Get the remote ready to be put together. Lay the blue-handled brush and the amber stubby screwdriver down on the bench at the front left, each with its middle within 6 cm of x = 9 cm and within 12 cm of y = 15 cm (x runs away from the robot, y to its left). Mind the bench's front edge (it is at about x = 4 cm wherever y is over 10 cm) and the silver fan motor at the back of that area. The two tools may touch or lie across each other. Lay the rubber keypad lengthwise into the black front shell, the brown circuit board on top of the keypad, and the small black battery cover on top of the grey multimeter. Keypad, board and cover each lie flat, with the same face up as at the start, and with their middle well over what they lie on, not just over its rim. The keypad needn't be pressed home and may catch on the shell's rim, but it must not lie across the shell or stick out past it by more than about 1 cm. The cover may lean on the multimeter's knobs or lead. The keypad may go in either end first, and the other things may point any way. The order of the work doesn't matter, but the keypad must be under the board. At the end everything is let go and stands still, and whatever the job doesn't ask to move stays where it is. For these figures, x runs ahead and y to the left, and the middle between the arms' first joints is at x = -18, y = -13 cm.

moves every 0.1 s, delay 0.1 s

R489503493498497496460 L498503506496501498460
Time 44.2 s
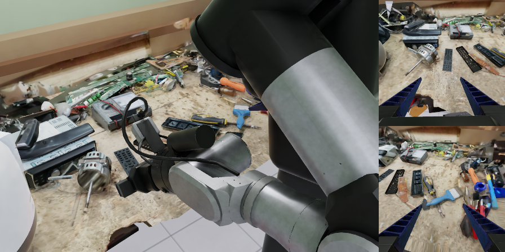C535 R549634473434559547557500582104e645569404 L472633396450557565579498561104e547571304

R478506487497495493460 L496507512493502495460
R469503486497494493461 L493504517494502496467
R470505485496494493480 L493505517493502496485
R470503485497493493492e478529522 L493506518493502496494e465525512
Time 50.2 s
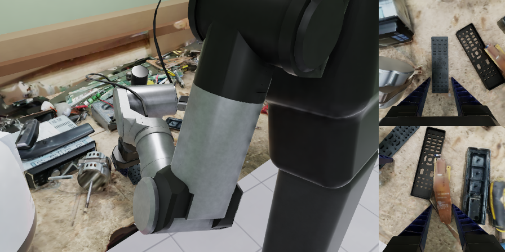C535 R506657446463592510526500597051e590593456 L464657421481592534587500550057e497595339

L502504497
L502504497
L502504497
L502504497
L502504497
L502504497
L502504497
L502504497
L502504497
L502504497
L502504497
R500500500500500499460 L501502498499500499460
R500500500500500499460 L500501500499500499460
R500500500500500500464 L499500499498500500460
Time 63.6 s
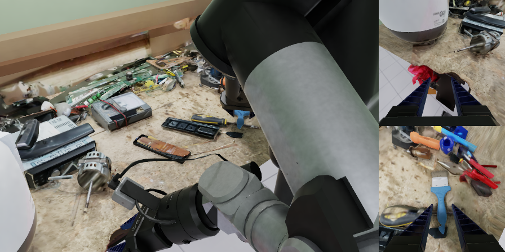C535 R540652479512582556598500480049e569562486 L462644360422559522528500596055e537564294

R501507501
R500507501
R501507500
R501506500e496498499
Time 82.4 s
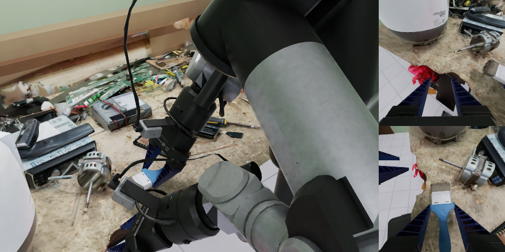C535 R474647400444575465447500585058e543555470 L462644360422559522528500596055e537564294

R498511493e506518494
R500509496
R499510497
R500511496
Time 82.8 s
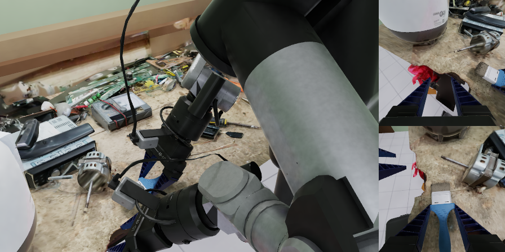C535 R472651398444575465446499584058e544561466 L462644360422559522528500596055e537564294

R501510498e506513495
R501509498e507513496
R500507497
R500506496
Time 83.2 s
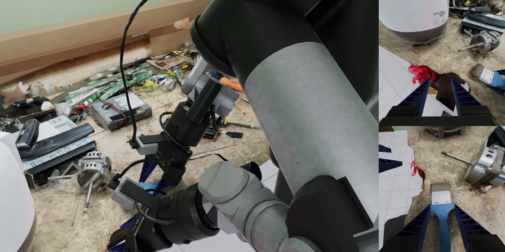C535 R471655398444575465446499584058e545565465 L462644360422559522528500596055e537564294

R500506496
R501506497
R502504498e504508498
R502502497e504507499
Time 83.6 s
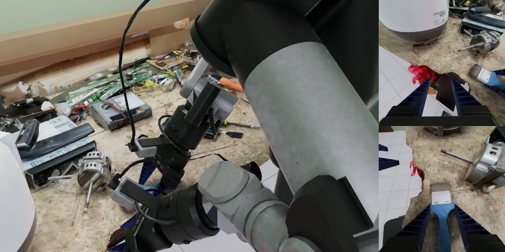C535 R471656398444575465446499584058e546566464 L462644360422559522528500596055e537564294

R501501498
hold
hold
hold
R501501499500500499515
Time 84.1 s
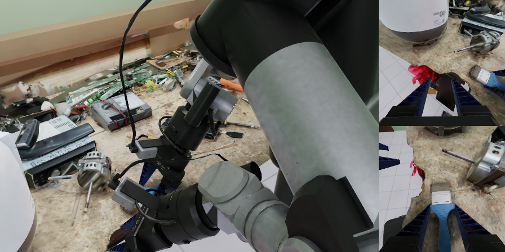C535 R471657397444575465446499584058e546567463 L462644360422559522528500596055e537564294

R500500499500500500515
R499499500501499500512
hold
hold
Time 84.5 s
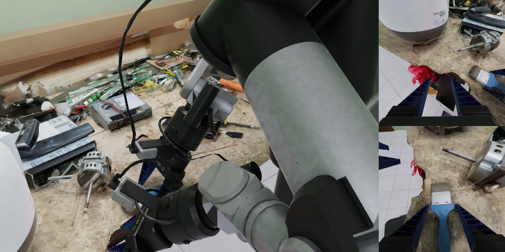C535 R471657397445575465446500584071e546567463 L462644360422559522528500596055e537564294

hold
hold
R503487502500502500500
R505473503500503500500
R506467506499503501500
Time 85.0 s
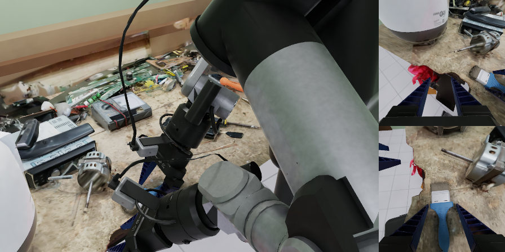C535 R473652398444576467448499586071e547565466 L462644360422559522528500596055e537564294

R508469510499504501500
R512479519500506499500
R513487523500506499500
R514494528500506499500e522503519
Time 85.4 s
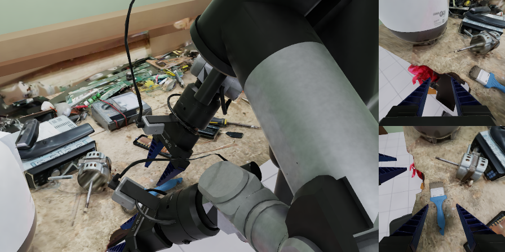C535 R477643406442576472455499589071e552562474 L462644360422559522528500596055e537564294

R515498528500506498500e524505518
R515499528499506498500
R515498527499506499500
R515498528500507499500
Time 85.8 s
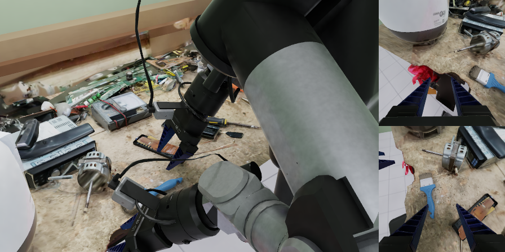C535 R483643417442578477462500593071e559562481 L462644360422559522528500596055e537564294

R515498528500506498500
R514498529500506498500
R515498528500506498500
R515499527500506498500e525499511
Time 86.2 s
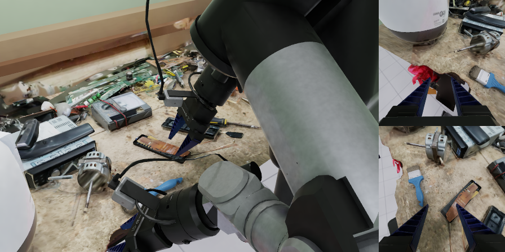C535 R489643430442579483471500596071e568560487 L462644360422559522528500596055e537564294

R515499528500507499500e526500510
R516499528499507499500
R515499529500506498500
R514499529500507498500
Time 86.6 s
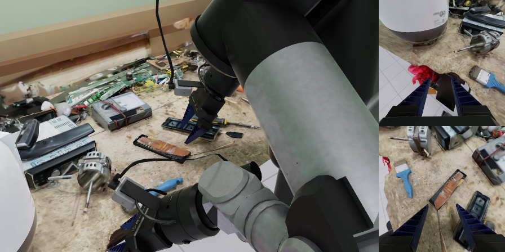C535 R496643445443581490481499598071e578557492 L462644360422559522528500596055e537564294

R514499528500507499500
R515499528500506499500
R515499528500506498500
R515499528499507498500e523495504
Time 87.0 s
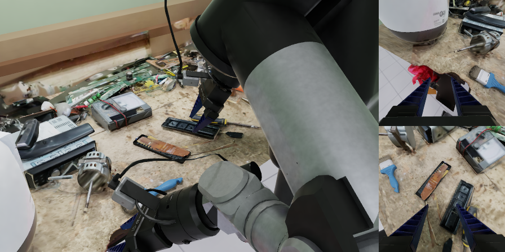C535 R502643457444583496491499600071e586553495 L462644360422559522528500596055e537564294

R515499528499507499500e525496503
R515500528499507500500
R515500528499506500500
R515501529500507499500
